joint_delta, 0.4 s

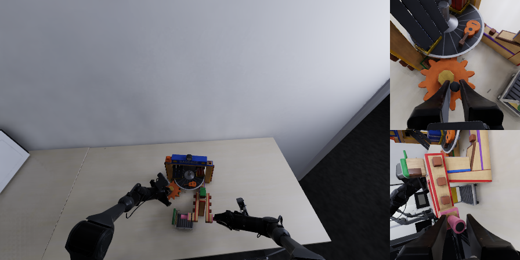R joints -6 77 -14 85 62 -51, 187 -128 144, 28 86 -43, -17 -40 -90, 28. L joints -16 99 -46 -71 25 96, 342 115 97, 40 -51 -76, -78 -63 2, 15. Camera -40 7 971, 69 -4 -72, -3 -100 2

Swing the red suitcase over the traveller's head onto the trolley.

R498478507515510552501 L501493510492486504496
